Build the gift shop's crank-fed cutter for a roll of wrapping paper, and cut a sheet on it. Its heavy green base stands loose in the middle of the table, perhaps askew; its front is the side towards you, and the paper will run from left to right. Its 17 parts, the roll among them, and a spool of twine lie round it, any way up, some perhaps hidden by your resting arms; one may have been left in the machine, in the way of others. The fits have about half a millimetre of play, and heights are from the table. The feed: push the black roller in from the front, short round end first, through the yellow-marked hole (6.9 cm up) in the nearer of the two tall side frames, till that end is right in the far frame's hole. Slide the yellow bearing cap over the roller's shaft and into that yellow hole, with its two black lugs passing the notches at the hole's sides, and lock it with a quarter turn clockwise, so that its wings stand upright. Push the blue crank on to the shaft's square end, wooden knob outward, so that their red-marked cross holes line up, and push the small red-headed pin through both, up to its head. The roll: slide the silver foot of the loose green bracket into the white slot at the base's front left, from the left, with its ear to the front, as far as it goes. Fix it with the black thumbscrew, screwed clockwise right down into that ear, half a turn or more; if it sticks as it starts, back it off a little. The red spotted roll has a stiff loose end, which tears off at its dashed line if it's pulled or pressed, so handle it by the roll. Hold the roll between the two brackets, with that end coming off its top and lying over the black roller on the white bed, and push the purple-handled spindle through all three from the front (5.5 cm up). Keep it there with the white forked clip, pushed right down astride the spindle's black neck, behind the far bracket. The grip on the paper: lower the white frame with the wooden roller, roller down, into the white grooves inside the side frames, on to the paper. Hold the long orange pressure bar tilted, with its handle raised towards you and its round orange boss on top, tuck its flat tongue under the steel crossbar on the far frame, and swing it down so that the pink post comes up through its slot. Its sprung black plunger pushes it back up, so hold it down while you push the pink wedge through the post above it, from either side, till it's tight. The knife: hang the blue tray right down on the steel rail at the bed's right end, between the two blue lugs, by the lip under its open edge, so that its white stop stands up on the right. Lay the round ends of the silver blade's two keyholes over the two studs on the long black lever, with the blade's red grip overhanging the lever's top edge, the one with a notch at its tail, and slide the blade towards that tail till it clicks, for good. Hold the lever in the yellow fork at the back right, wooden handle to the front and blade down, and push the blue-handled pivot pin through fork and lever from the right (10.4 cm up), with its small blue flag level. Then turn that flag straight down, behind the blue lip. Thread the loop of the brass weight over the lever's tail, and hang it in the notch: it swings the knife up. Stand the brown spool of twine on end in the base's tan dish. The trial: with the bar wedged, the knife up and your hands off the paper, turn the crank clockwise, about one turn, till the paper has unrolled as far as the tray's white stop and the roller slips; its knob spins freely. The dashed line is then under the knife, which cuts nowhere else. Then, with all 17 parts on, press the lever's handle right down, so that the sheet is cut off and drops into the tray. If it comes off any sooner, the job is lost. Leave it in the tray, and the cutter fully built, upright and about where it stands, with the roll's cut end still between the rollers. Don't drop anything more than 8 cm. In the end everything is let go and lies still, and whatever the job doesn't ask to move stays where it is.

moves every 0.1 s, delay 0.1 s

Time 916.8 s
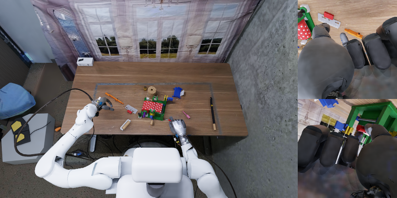C561 R544812379482570569489569428008e599767242 L440790394540590482456536582028e386729282

R458500512519487486495
R463502511513491491495
R469503510508495495495
R482500506504498498495
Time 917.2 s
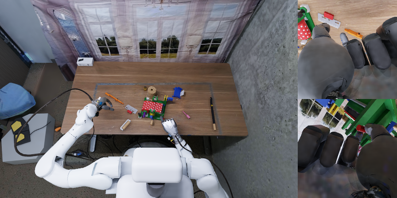C561 R530813383482557580512582444008e597773252 L440790394540590482456536582028e386729282

R492498503
R498497501
R498498500
R499498500
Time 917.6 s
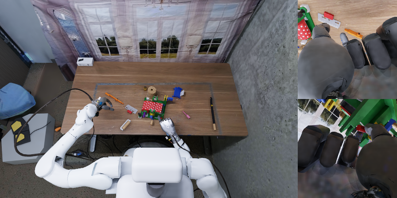C561 R527813384481555581513583446008e595775254 L440790394540590482456536582028e386729282

R499498500
R499498500
R499498500
R499498500
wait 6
R498500501
R495500502500501500495
R494501502
R494502501
R498503501
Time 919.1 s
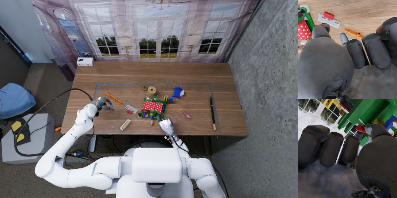C561 R525813385482555582513584447008e594776254 L440790394540590482456536582028e386729282

R500502501
hold
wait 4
R500502500
R500503500499500498495
